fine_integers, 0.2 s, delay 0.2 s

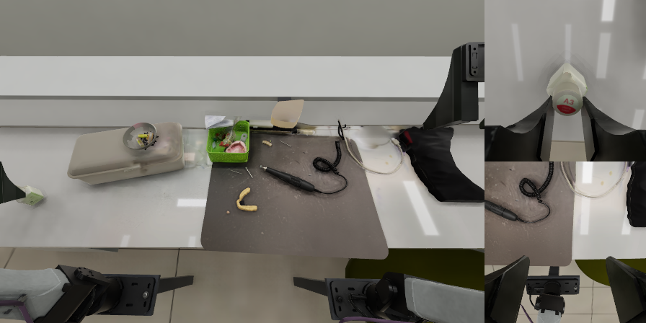R 276 -359 311, 48 -1 -88, 0 -100 1, 87. L 221 610 78, 50 3 -87, 1 -100 -3, 30. Camera 55 -5 558, 49 2 -87, 2 -100 -1
27580,-35885,31087,30301,82,7776,8700,22107,60996,7785,-30065,-37,-8016,2980

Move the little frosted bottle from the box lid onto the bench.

27575,-35883,31093,30301,83,7777,8700,21893,60148,5606,-30597,-230,-7856,1484
